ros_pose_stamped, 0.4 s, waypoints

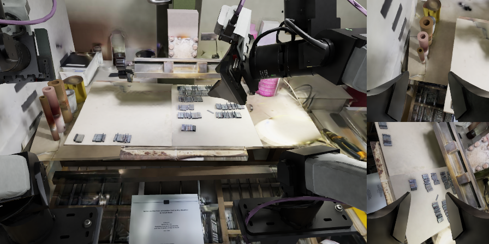R 206 -102 291, 53 76 -38, 82 -34 46, 56. L 291 290 259, 89 12 -44, 13 -99 0, 63. Camera -252 25 544, 78 -11 -61, -10 -99 5
right_pose: {position: {x: 0.2064, y: -0.1020, z: 0.2907}, orientation: {x: -0.613, y: -0.560, z: -0.544, w: 0.124}}
right_gripper: {position: 0.0558}
left_pose: {position: {x: 0.2906, y: 0.2899, z: 0.2593}, orientation: {x: -0.848, y: -0.053, z: -0.526, w: 0.035}}
left_gripper: {position: 0.0629}

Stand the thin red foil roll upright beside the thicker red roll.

right_pose: {position: {x: 0.2058, y: -0.1012, z: 0.2908}, orientation: {x: -0.617, y: -0.558, z: -0.541, w: 0.127}}
right_gripper: {position: 0.0565}
left_pose: {position: {x: 0.2907, y: 0.2896, z: 0.2497}, orientation: {x: -0.848, y: -0.059, z: -0.525, w: 0.032}}
left_gripper: {position: 0.0633}
